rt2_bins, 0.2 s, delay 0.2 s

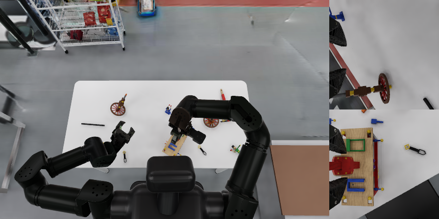R 336 -53 179, 0 1 -100, -87 50 0, 44. L 409 228 152, 70 -12 -71, 50 79 36, 41. Camera 29 1 1346, 37 1 -93, 1 -100 -1

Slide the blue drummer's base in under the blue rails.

0 128 127 137 128 128 128 134 128 128 128 128 128 128 142
